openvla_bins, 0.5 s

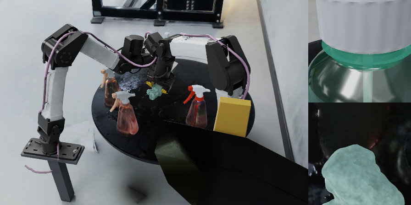R 14 -60 1185, -16 52 84, 89 45 -11, 42. L 45 -183 1270, 77 -16 62, 61 43 -66, 61. Camera 838, 0 -77 -64

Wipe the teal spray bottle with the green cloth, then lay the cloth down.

122 159 133 111 127 122 103 127 77 93 158 151 95 151
